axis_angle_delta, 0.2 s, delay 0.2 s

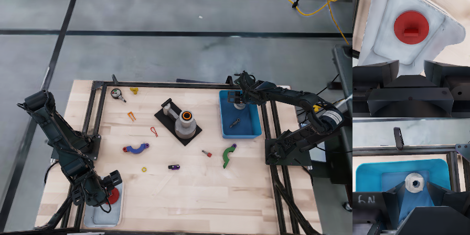R 263 -308 66, 42 -2 -91, -3 -100 1, 45. L -220 308 109, -29 -15 -94, 49 -87 -1, 38. Camera -297 23 1031, 42 1 -91, 3 -100 1

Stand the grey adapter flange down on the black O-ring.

right position: 0.2 -0.1 -0.7; rotation: 0.02 -0.01 -1.00 0.7; gripper: 4.4
left position: 0.0 0.0 0.0; rotation: 0.68 -0.73 -0.09 0.1; gripper: 3.8
